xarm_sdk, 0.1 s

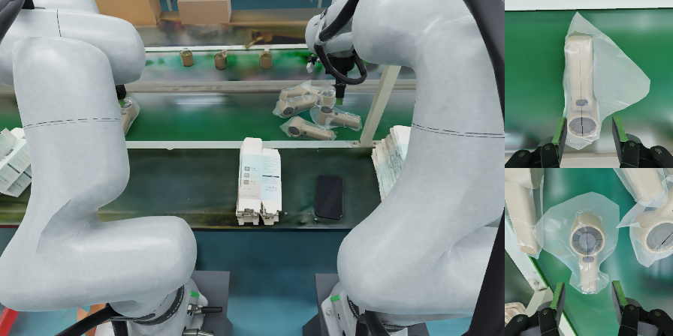R 662 -268 101, -9 -14 -99, 97 -22 -5, 54. L 661 566 78, 11 0 -99, -1 100 0, 51. Camera -110 5 717, 59 4 -80, 3 -100 -3
right.set_servo_cartesian([662.0, -267.6, 101.3, -176.8, 9.1, 77.7])
right.set_gripper_position(532)
left.set_servo_cartesian([661.0, 566.4, 78.1, 179.8, 6.5, -179.2])
left.set_gripper_position(511)

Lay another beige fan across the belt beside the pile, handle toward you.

right.set_servo_cartesian([661.9, -267.7, 101.8, -177.0, 9.1, 77.6])
right.set_gripper_position(523)
left.set_servo_cartesian([644.8, 557.7, 91.3, 180.0, 4.4, -179.1])
left.set_gripper_position(505)
